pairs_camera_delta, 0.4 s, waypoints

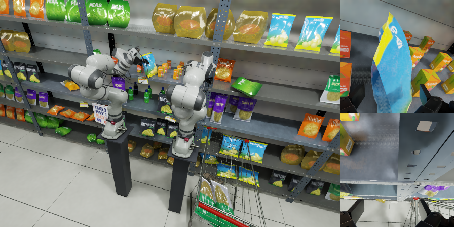R 284 -248 1514, 8 46 88, 97 18 -18, 88. L -230 -458 1630, 58 3 81, 81 0 -58, 88. Camera 1415, 6 -83 -56

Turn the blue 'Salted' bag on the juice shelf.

L: position x=+14 y=+0 z=+20 rotation rx=+0.3 ry=+0.1 rz=-0.1 grip=+1
